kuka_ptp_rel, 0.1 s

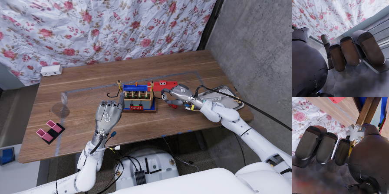R joints -71 -56 -5 -107 -45 26 -12, 504 -165 159, 44 48 -76, -79 -20 -58, 32, tips -46 -135 237, -48 -182 242, -20 -140 138, -1 -142 133, 16 -150 128. L joints 39 76 79 -143 85 61 32, 421 78 338, 94 -16 -30, 29 -6 95, 26, tips -84 144 212, -83 182 217, -43 153 124, -25 150 119, -9 162 112. Camera 41 38 878, 56 -10 -83, -18 -98 0

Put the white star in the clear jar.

R: PTP_REL {A1 0.81, A2 -0.96, A3 -0.09, A4 0.00, A5 -1.08, A6 0.83, A7 0.06}
R: GRIP(0.0)
L: GRIP(27.5)
